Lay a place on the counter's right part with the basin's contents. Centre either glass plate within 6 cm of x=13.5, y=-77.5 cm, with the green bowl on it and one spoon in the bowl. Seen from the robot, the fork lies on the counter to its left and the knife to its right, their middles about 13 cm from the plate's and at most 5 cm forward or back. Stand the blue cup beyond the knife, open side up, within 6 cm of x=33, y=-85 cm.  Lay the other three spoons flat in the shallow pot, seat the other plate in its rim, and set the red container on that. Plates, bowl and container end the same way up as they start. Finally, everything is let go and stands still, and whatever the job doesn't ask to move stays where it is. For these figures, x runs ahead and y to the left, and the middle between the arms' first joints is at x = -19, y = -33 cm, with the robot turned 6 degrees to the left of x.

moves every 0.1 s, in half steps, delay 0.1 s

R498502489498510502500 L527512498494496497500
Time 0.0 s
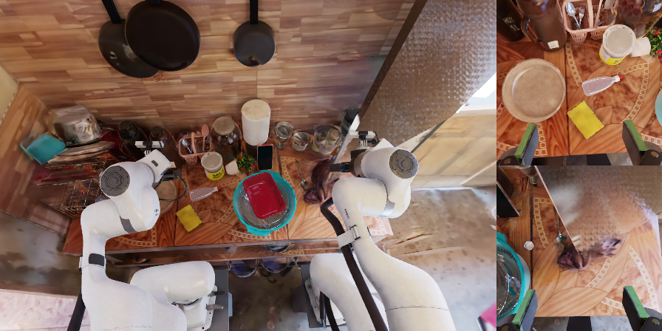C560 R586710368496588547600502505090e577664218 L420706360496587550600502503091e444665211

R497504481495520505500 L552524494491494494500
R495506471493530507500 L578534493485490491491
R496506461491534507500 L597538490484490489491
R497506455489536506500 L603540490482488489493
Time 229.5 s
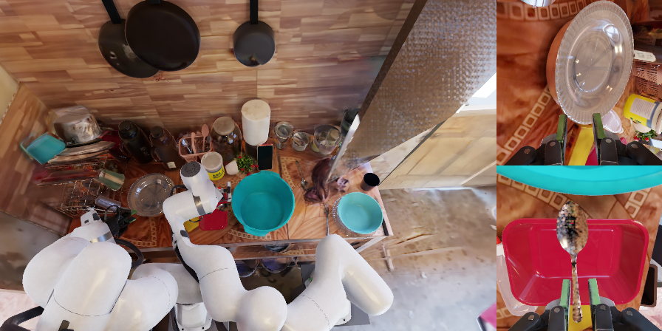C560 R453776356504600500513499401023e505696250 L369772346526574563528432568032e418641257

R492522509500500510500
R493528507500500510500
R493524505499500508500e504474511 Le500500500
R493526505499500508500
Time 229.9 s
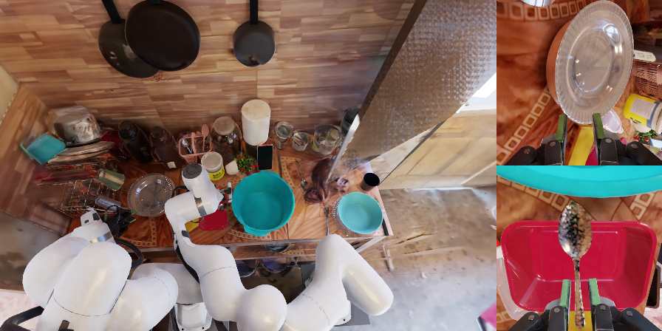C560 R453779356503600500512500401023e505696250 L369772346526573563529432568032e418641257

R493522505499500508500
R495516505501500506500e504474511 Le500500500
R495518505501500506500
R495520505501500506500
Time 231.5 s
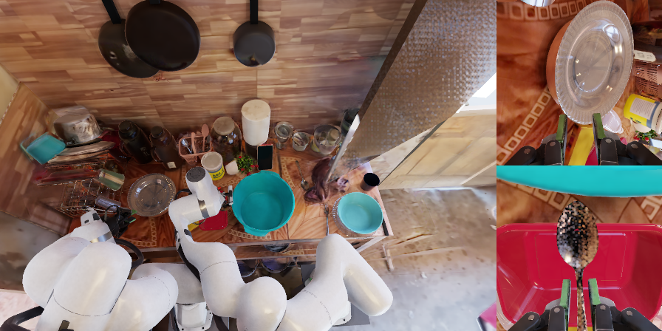C560 R453786357501600500512500401023e505693253 L369772346526573563529432568032e418641257

hold
R498496498
R498494498
R498494498
R498494498
R498496498
R500496498
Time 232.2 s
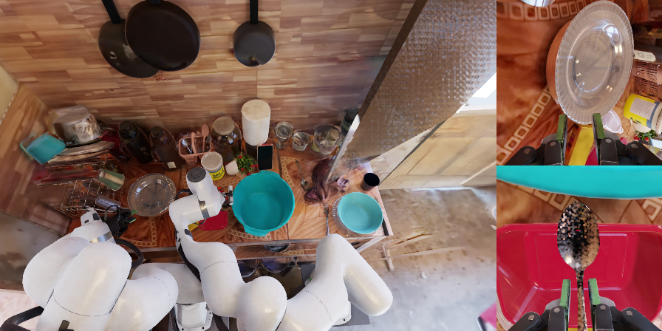C560 R453786357500600501512500401023e505692253 L369772346526573563529432568032e418641257

hold
hold
hold
hold
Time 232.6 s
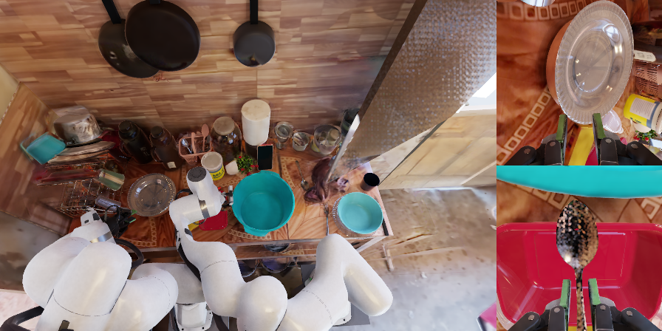C560 R453786357500600500512500401023e505692253 L369772346526573563529432568032e418641257

hold
R500500500500500500476
R500500500500500500476
R500500500500500500480
R500500500500500500490
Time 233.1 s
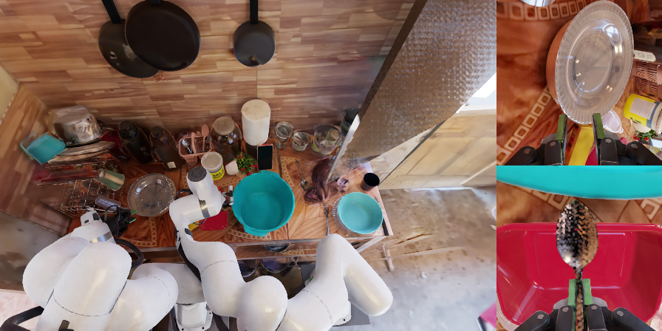C560 R453786357500600500512500401009e505692253 L369772346526573563529432568032e418641257

R500500500500500500492
R500500500500500500492
R500500500500500500492
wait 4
R498476500
R498452500
R490416500
R483390495
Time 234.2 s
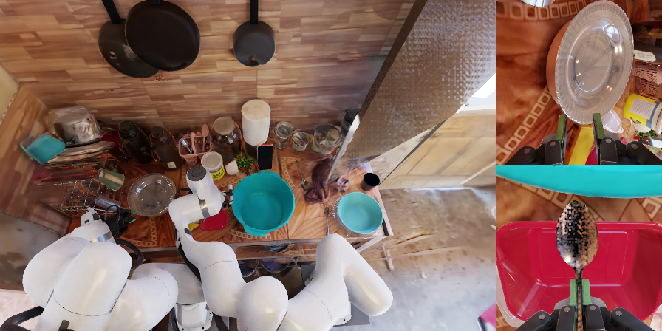C560 R452783358500600501513502401008e506691253 L369772346526573563529432568032e418641257

R475388490
R472394487494502499492
R478430488494502497492
R485462490494504497492
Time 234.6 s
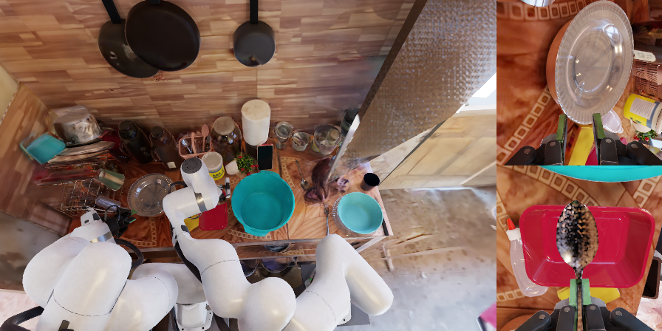C560 R450768358498600502514502401008e508686253 L369772346526573563529432568032e418641257

R491484490495504495492
R495494491497504495492
R495496493497504493492
R495496493497504495492
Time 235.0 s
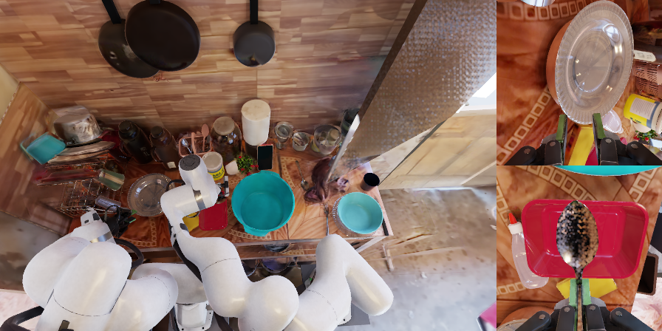C560 R449765358498600501514501401008e508684253 L369772346526573563529432568032e418641257

R494496497
R496496501
R499498504
R501500504
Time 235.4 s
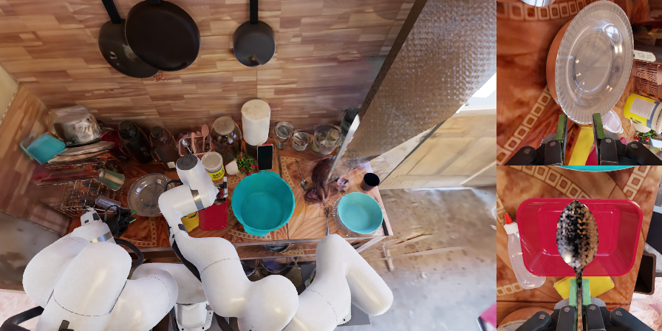C560 R448765357499600500513500401008e508684254 L369772346526573563529432568032e418641257

hold
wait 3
R529492499 L518498513497508504500
R557484497 L538496528495516507500
R556484495 L538496528495516507500
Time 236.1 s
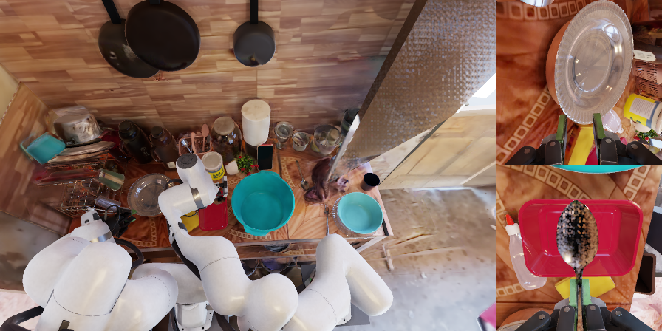C560 R449764357500600499512499401008e508684254 L369772347526574562530432567032e418641258

R573478490500500500492 L549498534492520509500
R583476485 L555500535490520513500
R596472483 L564500541488524514500
R582480481 L553500533488518512500
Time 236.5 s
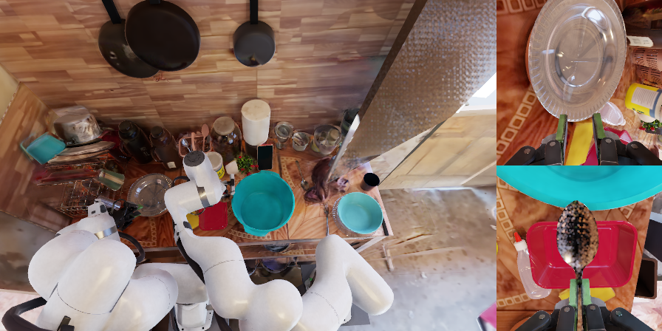C560 R458760358502600501510501401008e510682251 L376771352530576558540435564032e419640259

R584480479497498504492 L555500535488518512500
R589480478 L557500538488518514500
R597478477497498506492 L564498545487520516500
R581482477495498505492 L553500537490516515500
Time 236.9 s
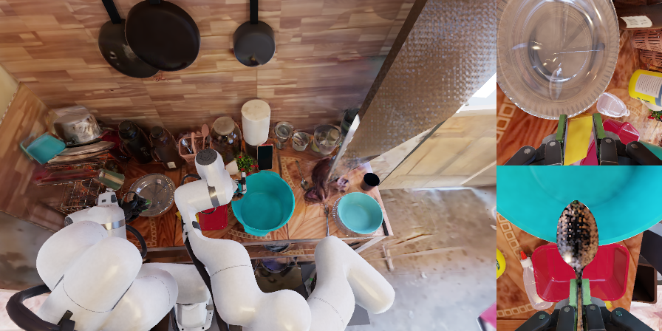C560 R470756358503600502509502400008e513681246 L384770358533580551550440562032e421639261

R583486477495498507492 L553500535489516516500
R589490478495500507492 L553502533489518516500
R599490478495500507492 L559502536487522518500
R582496479495498505492 L548502530489516516500
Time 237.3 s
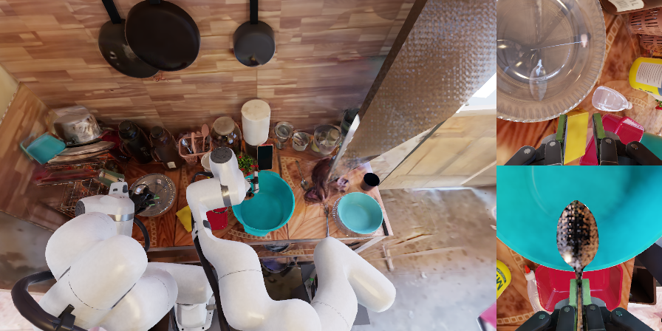C560 R481752357502600502507502400008e517679242 L392769363534583544560445558032e422639263

R584500479495500505492 L548504526489516516500
R588504480495500505492 L547506524491518517500
R601504480497500508492 L553506523489522518500
R584506481497500508492 L543504519491516517500
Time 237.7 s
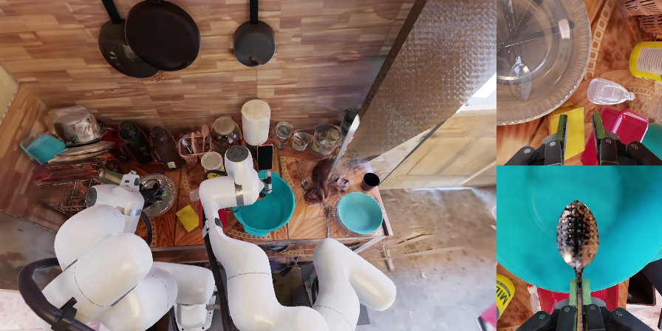C560 R493751356501600502505501400008e520677239 L400769366534587536570451552032e423638266

R588510484497500508492 L544506513491516517500
R592516485499502506492 L547508508491518519500
R604518487499504506492 L554510505491522519500
R587518490501502506492 L546510501493516517500
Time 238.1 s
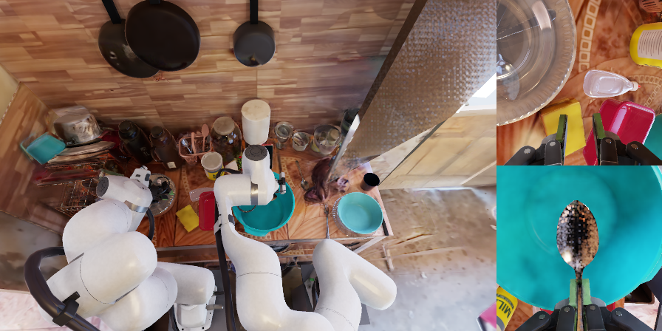C560 R505750355498600500502500400008e522676237 L407770368533590528578458546032e425638268

R588520492503502507492 L550512494493516515508
R592522493503502507492 L551516484493518517508
R604526495505504505492e523488485 L558516479493522519506
R589524498506504503492 L547512483495518515500
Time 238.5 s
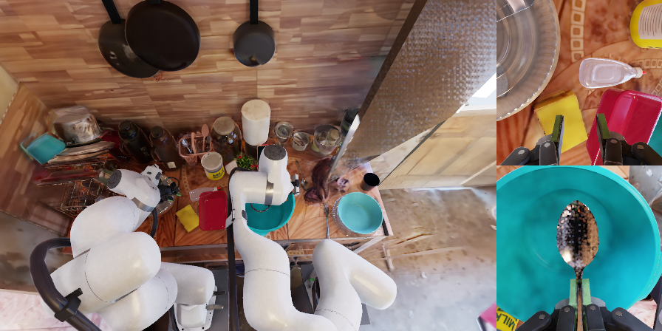C560 R516752355495600498498498400008e523675237 L414772366530593520585464538040e427638269

R591526499506504503492 L550510482497518516500
R594528497505504505492 L550510478497518516500
R604528497505504505492 L559512473497522518500
R589526498505502505492 L550506480500516514500
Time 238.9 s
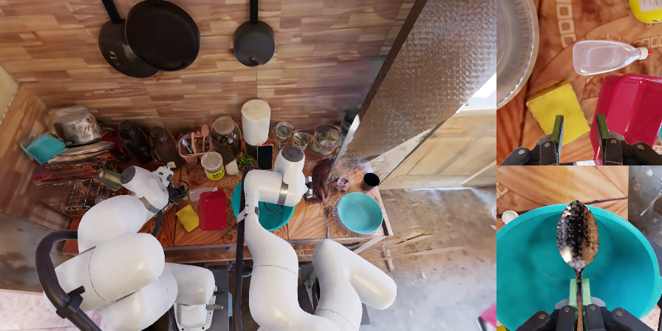C560 R528753355493600499494499400008e524674237 L420775363527596511591471529040e428637269

R591526499505504505492 L550504478500516514508
R597528500505504505492 L553504476499518516508
R609530502505506505492 L559506473499522516506
R593528501504504503492 L552502478502518514500
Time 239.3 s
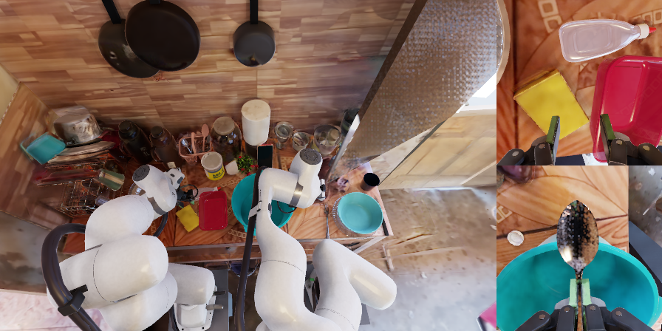C560 R539755354490600500490499400008e524673237 L427778359522597504595478520048e430637269

R595528499503504505492 L546500481502514511500
R597528500503504505492 L541498484502512511500
R606530499503506505492 L541498484502512511500
R587530498501504504492 L534496489505508509500
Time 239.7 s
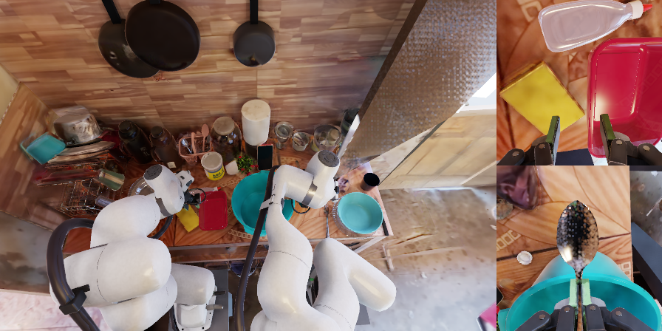C560 R551757355489599502486500401008e522672241 L432779356518598500598482512048e431637269

R590532496501504506492 L528494492505504507500
R592534497501504506492 L519492497507502505500
R602536496501504508492 L514490498508500503500
R586534494501504508492 L512490500508500503500
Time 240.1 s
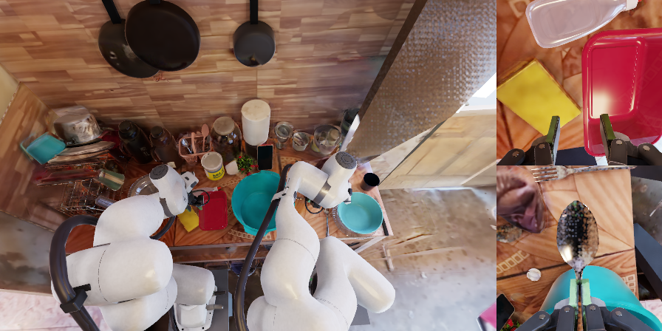C560 R563759355487599503482501402008e521669247 L435780355516599498598484509048e432637269

R586534492500502510492e516448574 L512490500508500503500e508500475
R588536492502500512492e525440583 L512490502508498503500e508500477
R599538490502498512492 L508494501
R583536489502498511492
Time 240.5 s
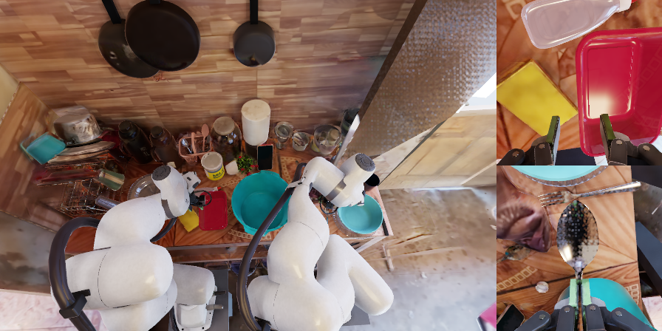C560 R575761355483598504479501402008e521664257 L437779355515599500599485508048e432637267

R583538487502496514492 L494500499
R583540487501494516492 L494502501
R591540487503492521492 L496502501
R574536492503492519492
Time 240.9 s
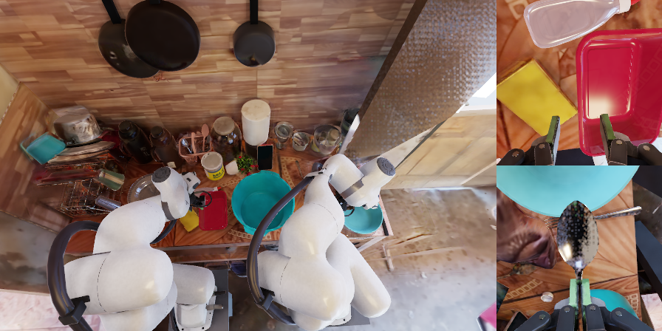C560 R588763354478597505479500402008e525657269 L436779355514599502599486509048e433637265

R576538494505490521492
R578540496504488523492
R584542493506486525492
R567538497504488523492
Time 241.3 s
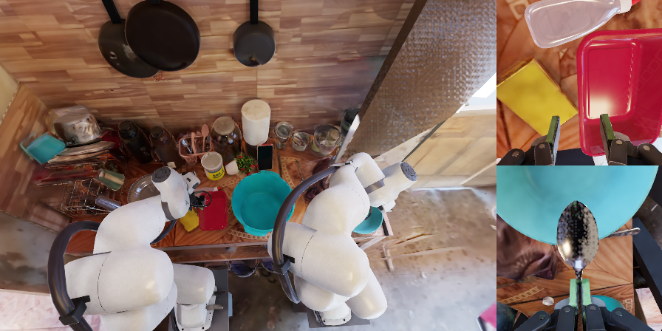C560 R600766352470595506482500402008e537648281 L436779355514599502599486509048e433637265

R554560503505490521492
R543580507505490517492
R533590507504490515492
R521582506502490512492
